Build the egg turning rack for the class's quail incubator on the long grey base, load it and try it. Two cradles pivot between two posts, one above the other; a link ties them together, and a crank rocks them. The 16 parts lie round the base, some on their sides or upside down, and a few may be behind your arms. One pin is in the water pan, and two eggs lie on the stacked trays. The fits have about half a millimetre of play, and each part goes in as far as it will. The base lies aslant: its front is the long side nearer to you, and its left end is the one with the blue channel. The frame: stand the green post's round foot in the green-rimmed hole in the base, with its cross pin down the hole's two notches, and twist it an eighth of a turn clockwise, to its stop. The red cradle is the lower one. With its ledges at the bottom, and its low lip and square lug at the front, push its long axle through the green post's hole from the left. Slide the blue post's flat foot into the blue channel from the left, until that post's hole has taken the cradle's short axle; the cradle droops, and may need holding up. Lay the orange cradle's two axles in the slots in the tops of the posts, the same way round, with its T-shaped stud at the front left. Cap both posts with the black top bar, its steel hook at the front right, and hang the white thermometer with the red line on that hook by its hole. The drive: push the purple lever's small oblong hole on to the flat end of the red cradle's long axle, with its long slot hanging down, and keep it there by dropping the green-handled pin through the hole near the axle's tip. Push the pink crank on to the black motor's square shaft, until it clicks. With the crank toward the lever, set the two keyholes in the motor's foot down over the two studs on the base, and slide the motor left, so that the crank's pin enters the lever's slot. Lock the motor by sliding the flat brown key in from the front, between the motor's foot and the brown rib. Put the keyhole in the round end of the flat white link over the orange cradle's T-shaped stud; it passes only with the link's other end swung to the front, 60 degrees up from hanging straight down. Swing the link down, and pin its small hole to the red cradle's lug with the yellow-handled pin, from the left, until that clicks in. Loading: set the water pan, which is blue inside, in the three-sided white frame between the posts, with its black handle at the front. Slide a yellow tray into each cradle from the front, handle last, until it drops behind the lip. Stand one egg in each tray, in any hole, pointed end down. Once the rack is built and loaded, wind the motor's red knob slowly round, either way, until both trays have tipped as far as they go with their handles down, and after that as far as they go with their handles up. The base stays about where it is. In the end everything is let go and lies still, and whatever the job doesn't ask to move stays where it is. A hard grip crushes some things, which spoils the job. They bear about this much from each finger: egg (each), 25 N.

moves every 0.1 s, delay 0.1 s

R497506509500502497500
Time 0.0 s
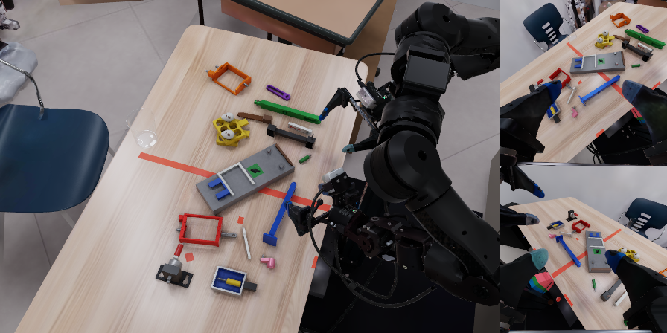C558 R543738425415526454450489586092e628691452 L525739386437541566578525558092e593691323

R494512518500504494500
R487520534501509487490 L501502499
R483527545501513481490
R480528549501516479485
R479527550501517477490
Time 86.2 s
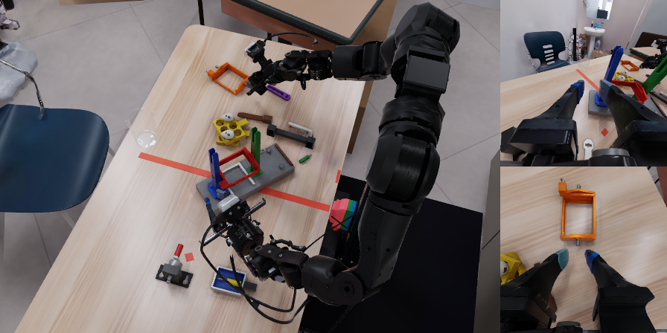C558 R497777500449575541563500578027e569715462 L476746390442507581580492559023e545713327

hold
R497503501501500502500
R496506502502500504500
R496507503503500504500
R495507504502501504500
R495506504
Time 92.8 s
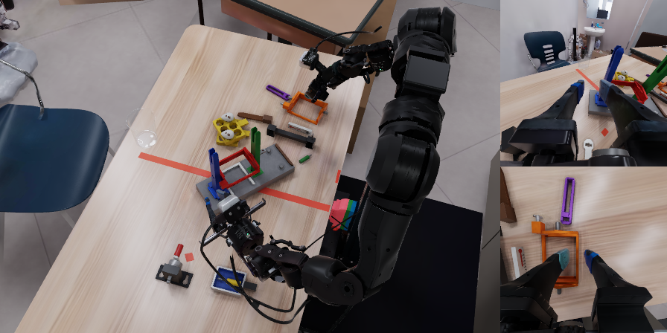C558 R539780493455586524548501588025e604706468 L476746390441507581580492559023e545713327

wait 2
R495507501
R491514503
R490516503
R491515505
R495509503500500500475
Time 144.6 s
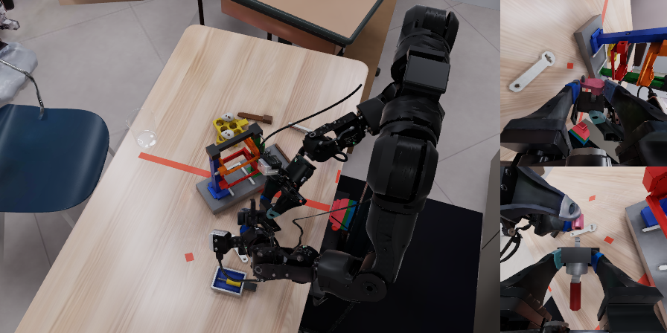C558 R506769390439553441461544581038e584724440 L493767387476558578498420560036e554718333

R497497501
R497498501
R497498501
R499498500
hold
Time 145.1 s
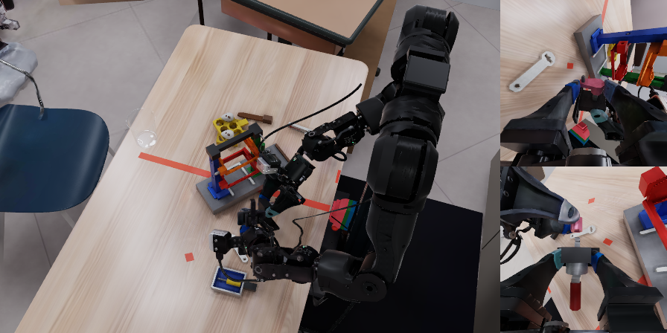C558 R505769390438552441461544581038e583724440 L493767387476558578498420560036e554718333

hold
L502501501500500499490
L505502503500500498490
L507503504500501497490
L505502502e507507513
L502501501e507507513
L499499501
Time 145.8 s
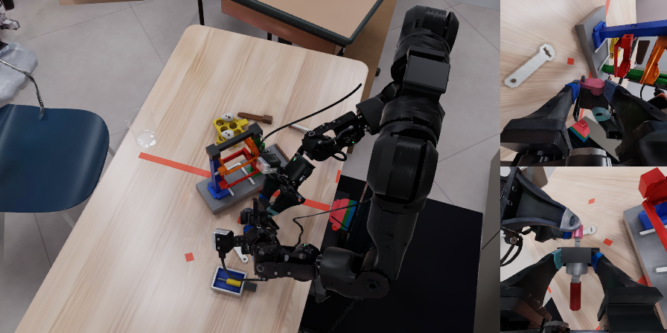C558 R505769390438552441461544580038e583724440 L496768388479559578497420560036e555719335

hold
hold
hold
L502500501
L505500502500499501490
L505500502
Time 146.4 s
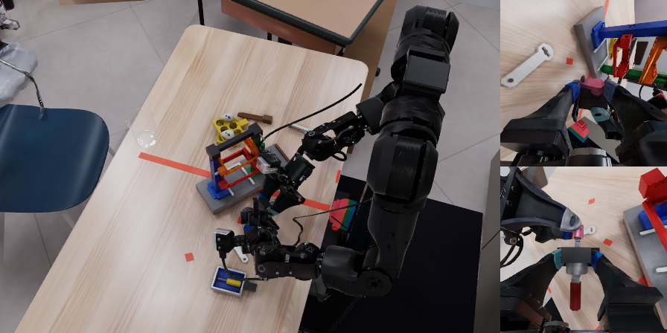C558 R505768390438552441461544580038e583724440 L496768388479559578497420560036e556720336

L506501502e511506514
L505501502e511507516
L506500503
L506500503
L507501503
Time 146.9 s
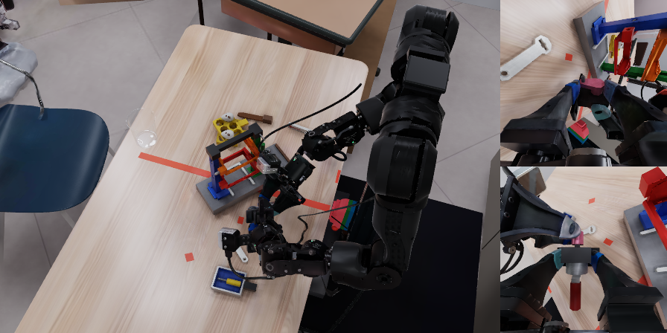C558 R505769390438552441461545580038e583724440 L498768389477559577497420560036e561722340

L507501503e507503509
L504501502e505503509
L502500502
L502500502
L502500502
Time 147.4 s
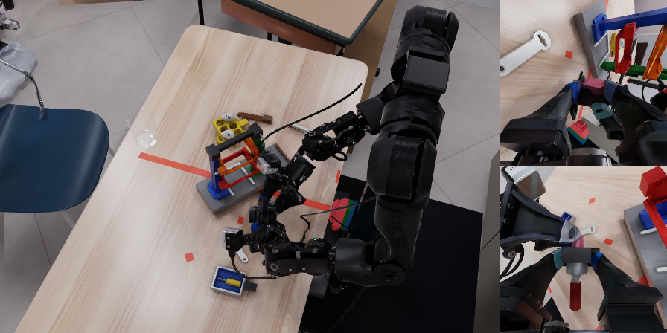C558 R505769390438552441461545580038e583724440 L500769389476559577497420560036e563722342

L502500502
L502500502
L502500501
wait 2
L501500501500501500514
L501500501500501500510
L501500500500500500507
L497500498
L497499499
L497499499
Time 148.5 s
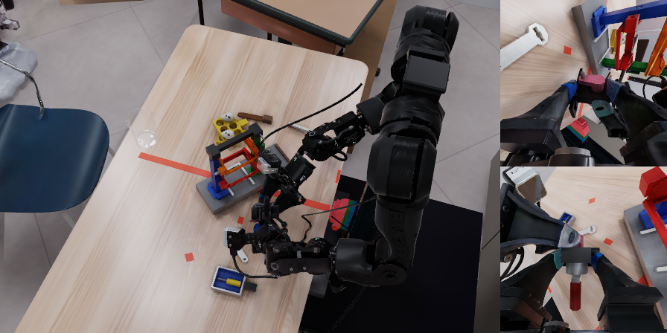C558 R505769390438552441461545580038e583724440 L501769390478559578497420560045e563722342

L499493490
L501487481
L492480472494503503500
L483473471490508504500e486496486
R505499506504499500490 L479475479490508505500e481497491
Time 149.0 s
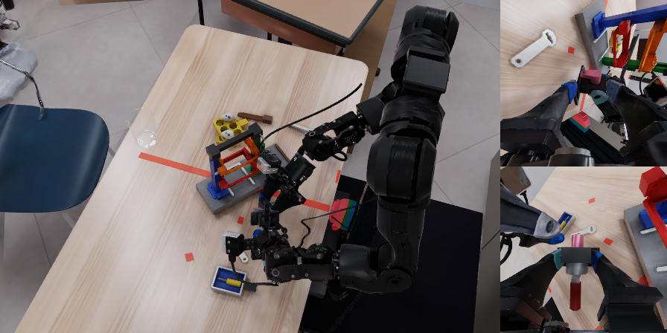C558 R505769390438552441461545580038e584724441 L500763382480562576500422563045e563721338

R510498512508498500490 L480482487492506505500
R522492527517494500490e517493528 L491492494495504502500
R532489538525491500490e523488537 L496497497
R533487549526491501490
R532487551523492501490
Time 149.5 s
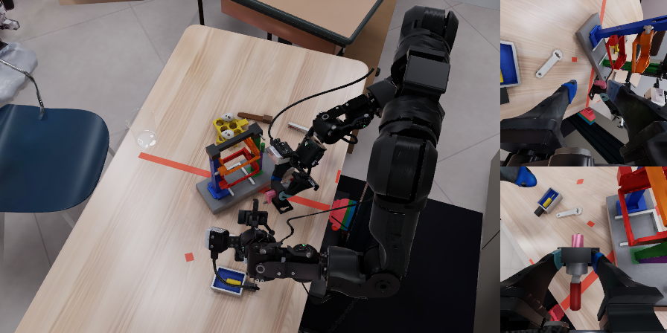C558 R515767405444569454454520586038e590720452 L494757378482567572508428569045e557720335

R522493557517494501490
R512498560511496501490
R492506550506499501490
R476512537
R473511521
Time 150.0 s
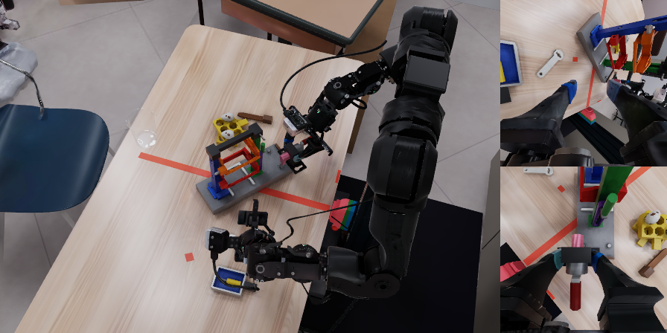C558 R519768432447578466446500584038e595711467 L494757377482568572508429569045e557720335

R476508514
R488504503
R495500501
hold
hold
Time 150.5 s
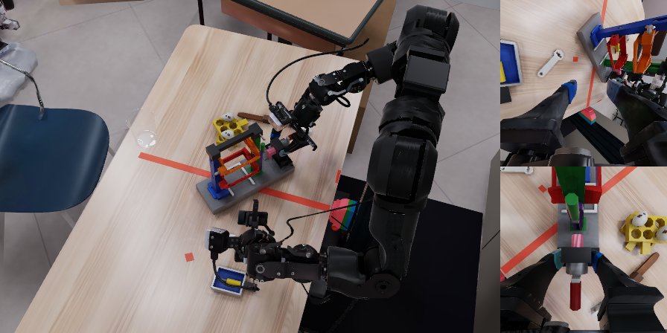C558 R514770436446578467447499585038e590713467 L494757377482568572508429570045e557720335

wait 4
R498502499499499501490
R498503498
R499503500
hold
hold
hold
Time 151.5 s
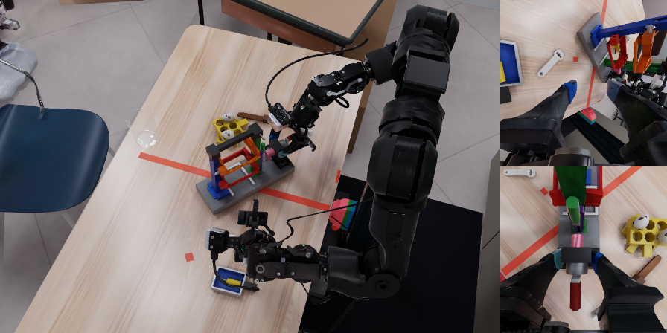C558 R513771436446577466447500585038e590713466 L494757377482568572508429570045e557720335

R500503500
R500506500
R501507500
R500507500
R500507500
R501508500
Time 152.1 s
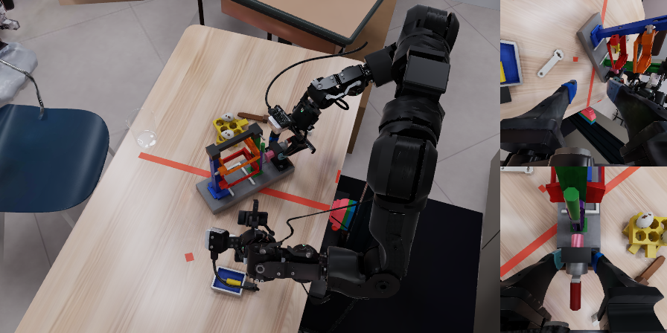C558 R513773436445577466447500585038e589714466 L494757377482568572508429570045e557720335

R501505500
hold
R501502501
R501502501
hold
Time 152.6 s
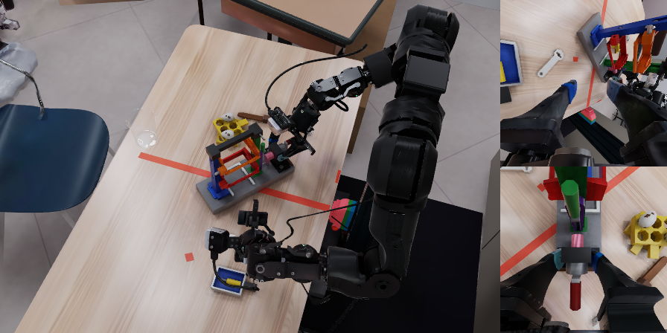C558 R513774435445576465447500584038e589714465 L494757377482568572508429570045e557720335

R501501501
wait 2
R499501499500499499490
R497500497
R495500497
R494500497
R493500496
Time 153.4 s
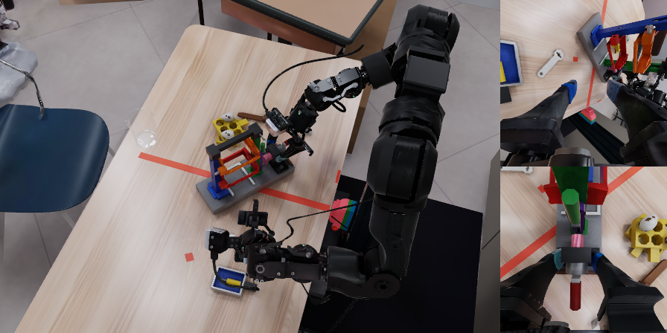C558 R511774435446577465446500584038e587715465 L494757377482568572508429570045e557720335

R493500496
R496500498
R500500500
hold
R501499500
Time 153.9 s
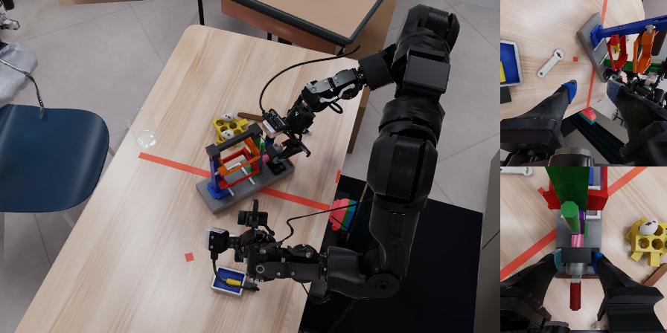C558 R510774434446577465445500584038e586715464 L494757377482568572508429570045e557720335

hold
R500499500500500500514
R499499500500500500510
R505492505500500500507
R511484509
R511476517501507496500
R508470522501514491500
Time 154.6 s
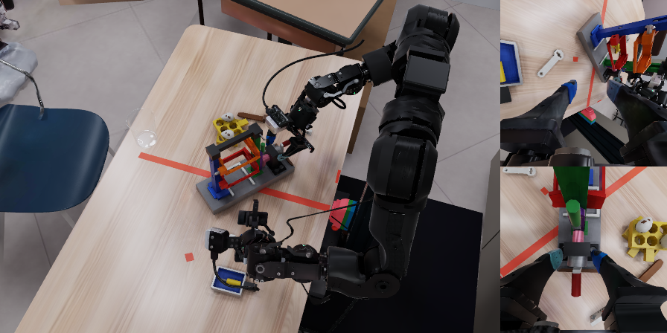C558 R512771436448578466447501585047e588714466 L494757377482568572508429570045e557720335

R499476524502522486500
R494487525503528481500
R490495526502531480500
R488500529502532480500
R490513539502531480493
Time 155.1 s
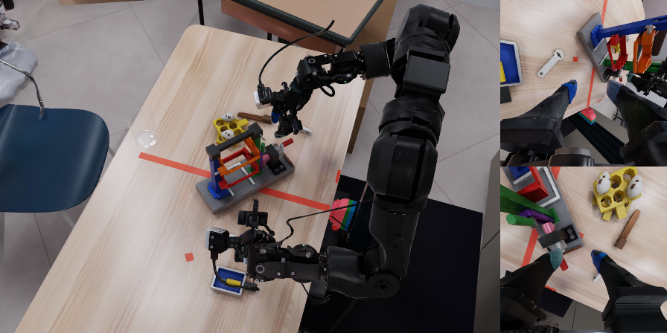C558 R513765451471595494498506600047e581714466 L494757377483568572508429570045e557720335

R487520546503528481493
R491526546502519487494
R492527540501511494500
R501524527500505497500
R502517515
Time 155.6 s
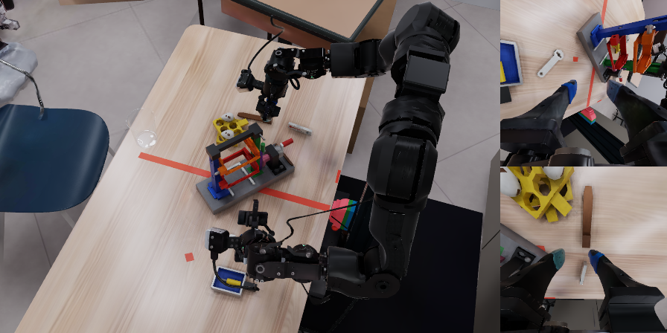C558 R509776470489599504527499596039e568714463 L494757377483568572508429570045e557720335

R501509506
R500502502
R497499499
R497498499
R497498499
R498499499
R498499499
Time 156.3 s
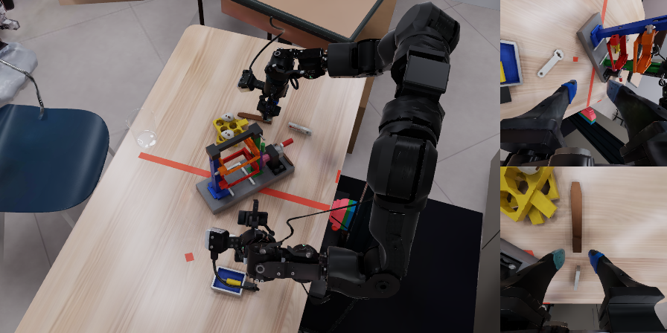C558 R510780473489599504528499596039e566714463 L494757377483568572508429570045e557720335

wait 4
R499505500
R498510500
R500514501
R501516501
R502514502
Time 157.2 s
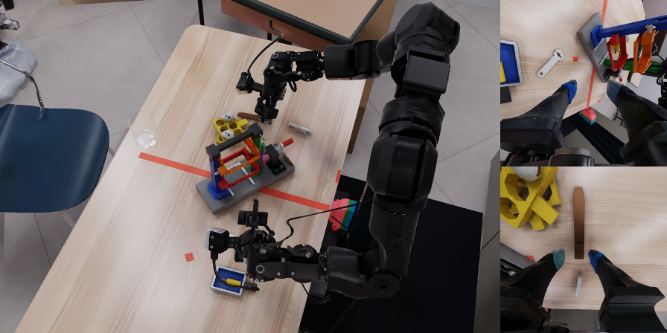C558 R508783473487599502528501596039e565714462 L494757377483568572508429570045e557720335

R502512501
R502507502501500499461
R502503501500500499461
R502501501501500499477
R502501501501500499485
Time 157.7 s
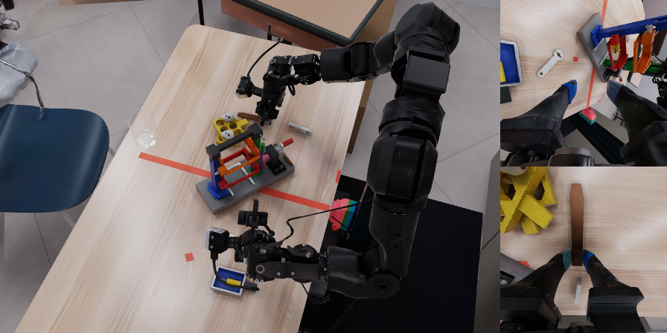C558 R508787473488599502529501596016e562714461 L494757377483568572508429570045e557720335

R502501500500500499485
R502501501500500499485
hold
R502501500
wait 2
R501495501
R501490502
R512482493500505501490
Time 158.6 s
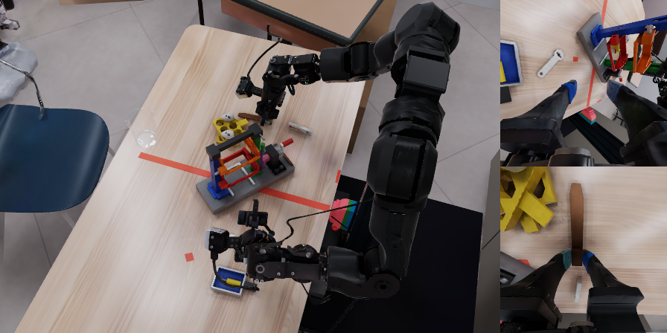C558 R508786473489599502528501596016e564714461 L494757377483568572508429570045e557720335

R525477484501510500490
R540484470500510500490
R545490463500509501490
R551500461499507500490
R546504462499504501490
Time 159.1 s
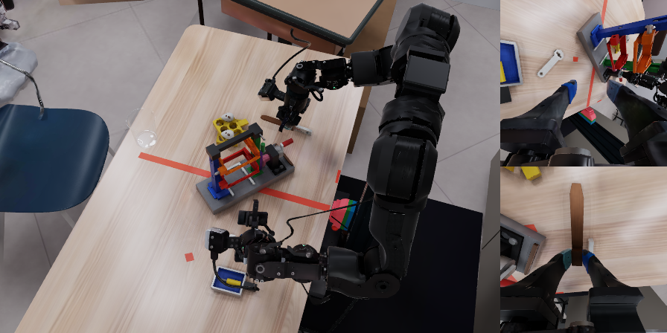C558 R526779461492600505544500590016e582717461 L494757377483568572508429570045e557720335

R535509472
R526513480e525504478
R512513491e513506478
R505513495
R499507504
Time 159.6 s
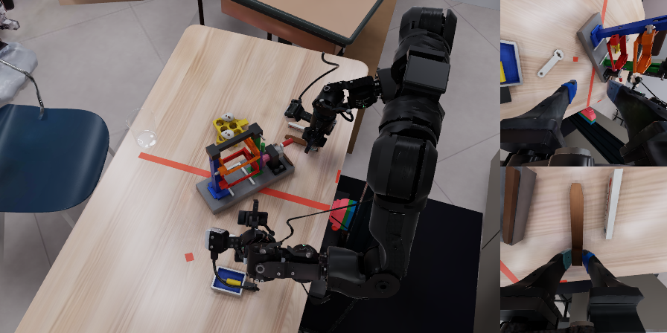C558 R539786450491600504545500589016e596719453 L494757377483568572508429570045e557720335

R500503503
R499500501
hold
hold
R500500501500501500514
R501499501500500500514
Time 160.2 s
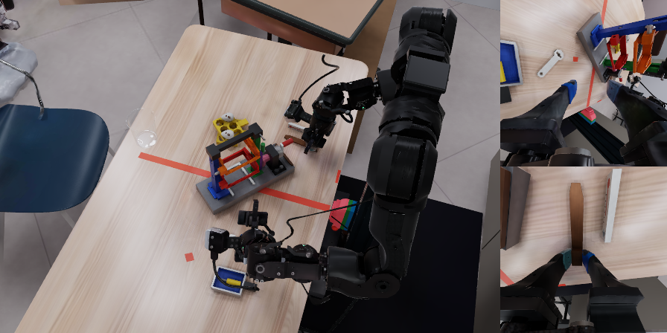C558 R540786450491600505546500589017e596719453 L494757377483568572508429570045e557720335

R502490501501500500510
R502481501
R501480500500490501500e508497502
R501483498498480501500e507495507
R501490499497471501506
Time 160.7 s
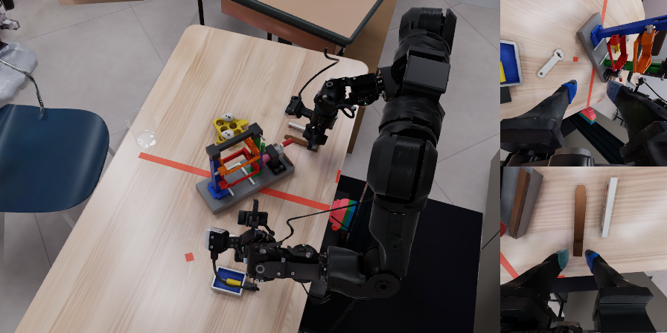C558 R540780450491600503537501593027e597718454 L494757377483568572508429570045e557720335

R500494502498464502507
R499496502498463503507
R498497502498463503500
R499497502499463502506
R500497503499463502505
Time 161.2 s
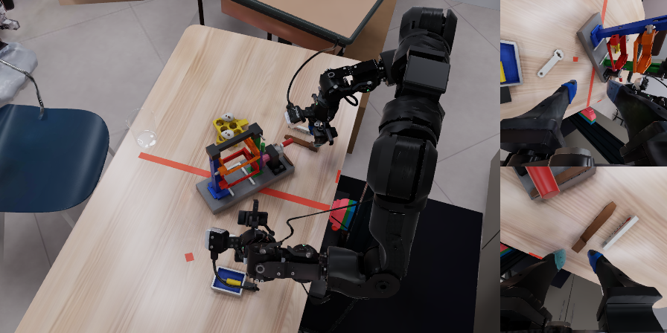C558 R540778450489599491466505594038e597712465 L494757377483568572508429570045e557720335

R500498503499463501506
R501499503499464501500
R500498503498468502506
R501499504499472501500
R500499504500481501500e487488515
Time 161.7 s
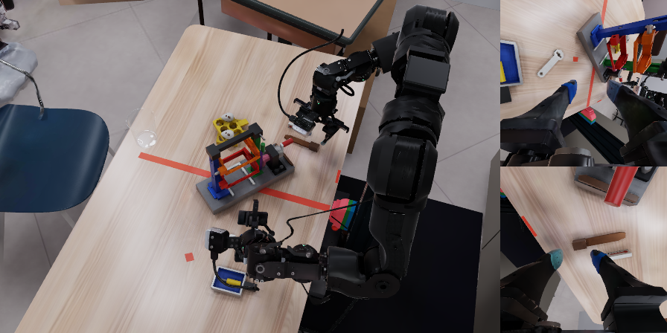C558 R541777450495598482418507556047e592708472 L494757377483568572508429570045e557720335

R500500502500488500500e488488515
R500500504501494500500
R499500502
R500500502
R500499502
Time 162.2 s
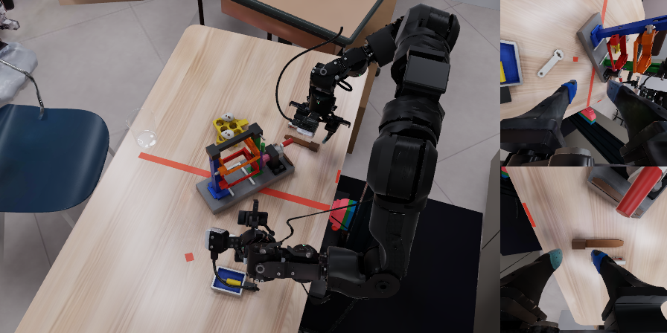C558 R540777450497598481412507547047e589705475 L494757377483568572508429570045e557720335

R501499502
hold
hold
hold
hold
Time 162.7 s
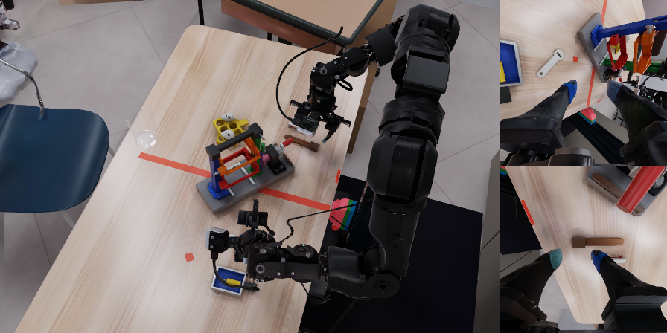C558 R541777451497598481412507547047e589706475 L494757377483568572508429570045e557720335

hold
R499507497
R498515494499499501500
R499519494
R500519496e488502500
R500511498500501499460e490499503
R500504501501500499460
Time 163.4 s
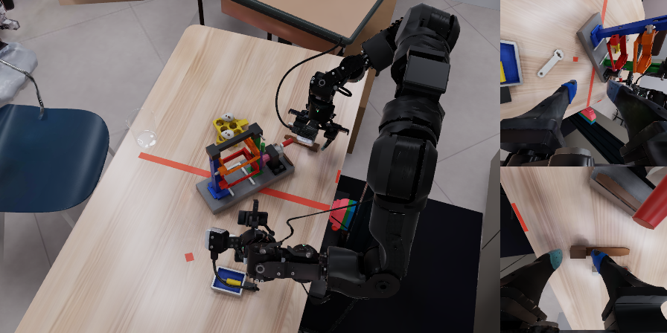C558 R541784448497598480411506546040e587707474 L494757377483568572508429570045e557720335

R499501501501501500467
R499501501501501500476
R499500501500500500476
R499500501500500500476
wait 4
R500492500
R500484499500501500490
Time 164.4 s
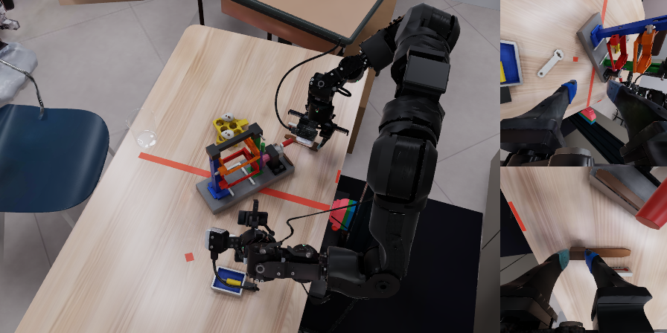C558 R541784449497598481412507546025e586707474 L494757377483568572508429570045e557720335

R498477477500507501490
R497476457501513502490e500505495
R497481436498516503490e497517483
R497487433499517503490
R497493433500518503490
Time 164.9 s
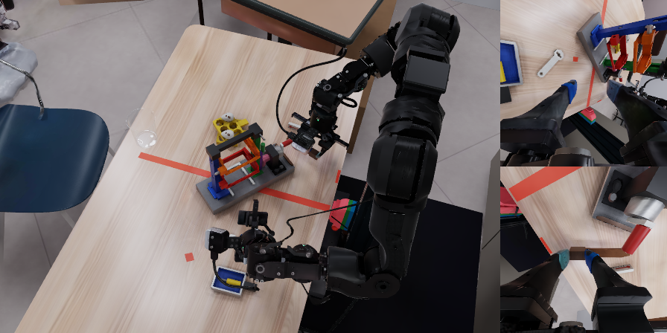C558 R538775434491599486424502566025e585710471 L494757377483568572508429570045e557720335

R499497435500518502490
R497503448499515501490
R495509462499512500490
R496513488501507500490
R497513503
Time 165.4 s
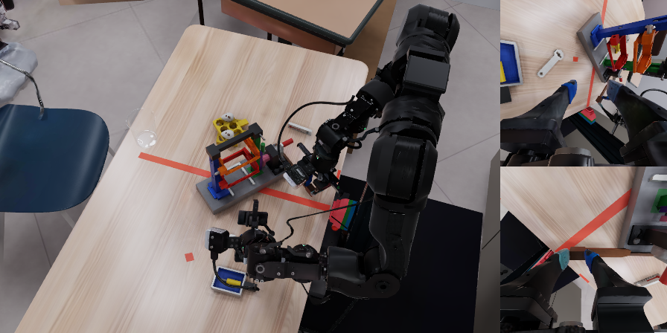C558 R534775409483598490445499584025e581721453 L494757377483568572508429570045e557720335

R499508508
R500503505
hold
hold
R498501502499501500490
R497503504
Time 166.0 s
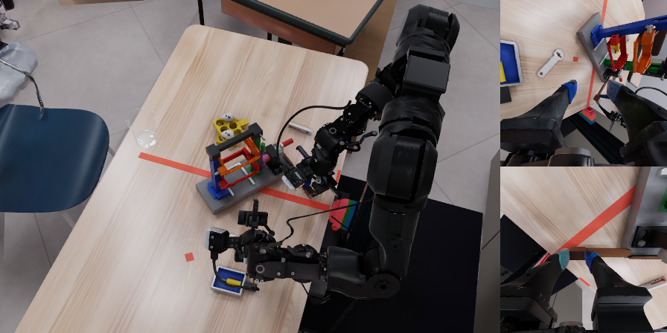C558 R534778409484598490446500584025e581722452 L494757377483568572508429570045e557720335

R496504507499501500490
R497502505
R498501503
hold
hold
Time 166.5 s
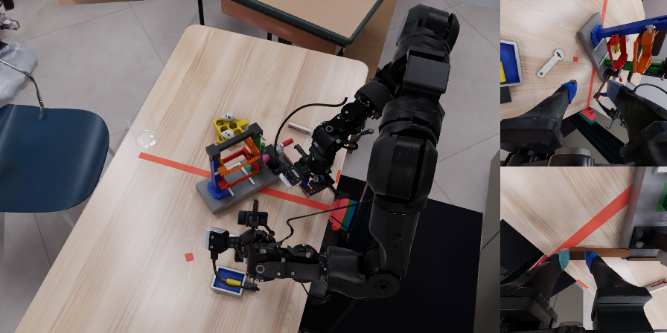C558 R533779411484598489447501585025e581721453 L494757377483568572508429570045e557720335

R499500503
R497500506
R497500507
R497500507
R496500507
R496500507
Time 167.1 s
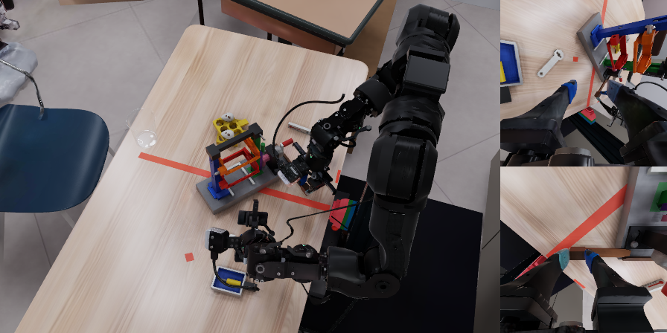C558 R532779413484598489447501585025e581721453 L494757377483568572508429570045e557720335

R496500507
R496500507
R496500507
R496500507
R496500507
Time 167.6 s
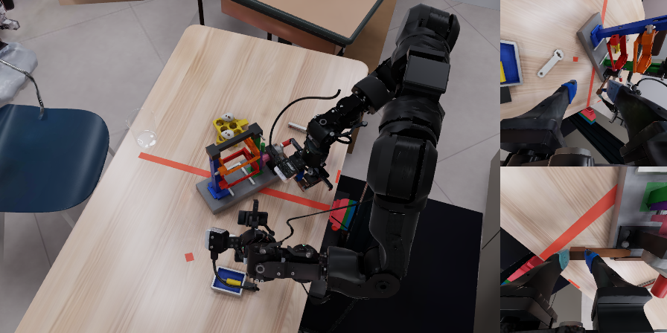C558 R530779416484598489447501585025e580721455 L494757377483568572508429570045e557720335

R496500507
R496500507
R496500507
R496500507
R496500508500500500490
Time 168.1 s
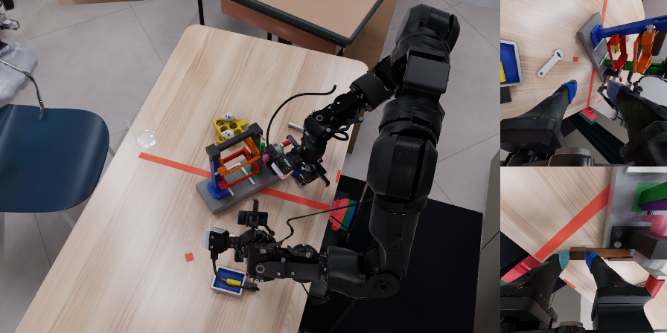C558 R528779418484598489447501585025e579720456 L494757377483568572508429570045e557720335

R496500508
R496499508
R500500500500500500490
R500500500
hold
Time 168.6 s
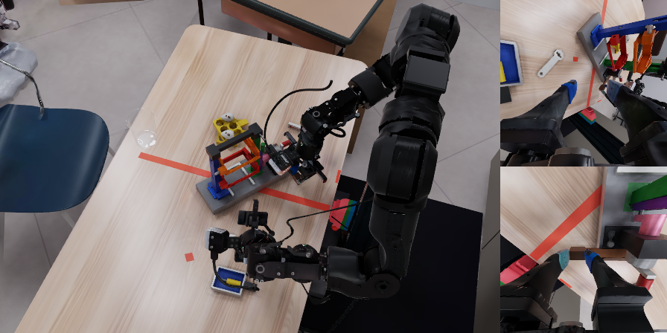C558 R527779420484598488446502584025e579720457 L494757377483568572508429570045e557720335

hold
hold
hold
R501500497501500501490
R502500494502500501490
R502500495
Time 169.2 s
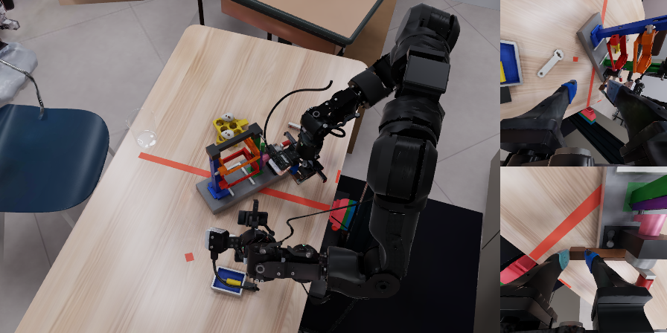C558 R527779421483598490447500585025e579720457 L494757377483568572508429570045e557720335

R503500495
R502500497
R502500497
R502500497
R502500497
R502500498
hold
